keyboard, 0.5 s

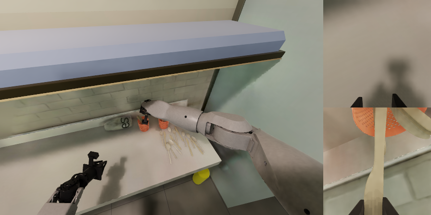R -108 632 609, -14 81 57, -97 -22 7, 16. L -337 690 251, 14 64 76, 98 0 -18, 24. Base. Camera 849, 0 70 72, 100 0 0

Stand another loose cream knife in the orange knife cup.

R> a2 f27 s2 x6
